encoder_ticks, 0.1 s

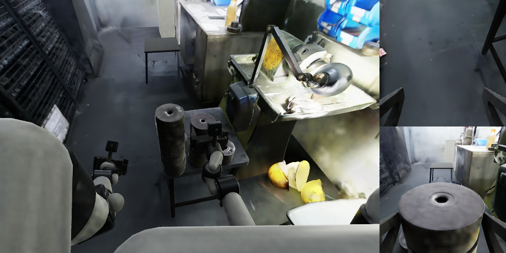R joints 26 -1 -18 -109 -15 -3 2, 564 -31 233, 98 18 1, 18 -98 1, 89. L joints -12 4 26 -41 -23 -1 -15, 577 361 -1, 75 10 -66, -2 -98 -18, 89. Torso joints 553. Base. Camera 64 58 723, 72 -5 -69, -3 -100 4
2346,2039,1840,806,1877,2016,2070,89,1917,2089,2346,1582,1785,2034,1879,89,553,0,0,2048

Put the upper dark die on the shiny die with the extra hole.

2345,2039,1840,806,1877,2018,2070,72,1917,2089,2346,1582,1785,2034,1879,89,553,0,0,2048
